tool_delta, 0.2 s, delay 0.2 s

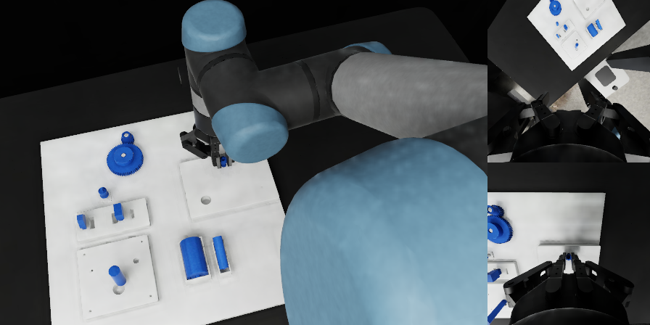R -30 709 428, 1 100 -3, 97 0 25, 12. L -285 433 96, -2 100 0, 90 2 -44, 85. Camera 757, 1 86 51, 100 -1 0

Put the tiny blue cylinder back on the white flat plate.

R501500498500501500488 L500500500500500500501
